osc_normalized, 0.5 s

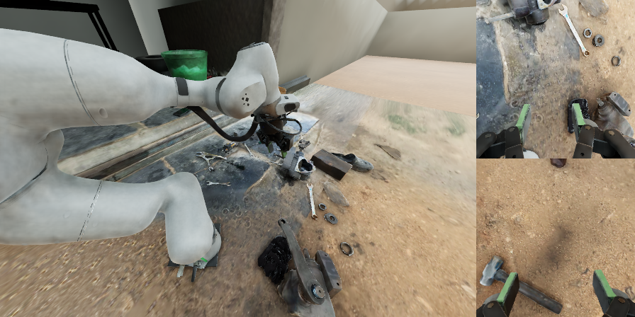R 312 -448 398, 49 1 -87, 1 -100 -1, 91. L 306 482 372, 36 1 -93, 67 -70 25, 56. Camera 151 81 714, 0 73 -69, 100 0 0

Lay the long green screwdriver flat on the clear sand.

[-0.033, -0.143, 0.016, 0.002, 0.004, 0.001, -0.99, -0.120, 0.375, -0.080, -0.164, 0.108, 0.557, -0.23]
